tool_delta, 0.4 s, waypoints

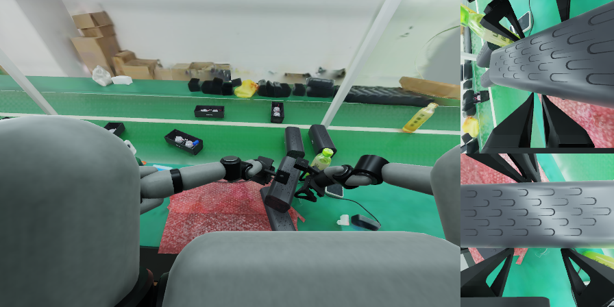R 281 533 342, -44 87 23, 48 1 88, 84. L 177 521 390, 64 73 25, -37 58 -72, 13. Base. Camera 648, 1 71 70, 100 -1 0

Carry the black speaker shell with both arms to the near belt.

R512500497500503499499 L508498502500502500501 B500500500
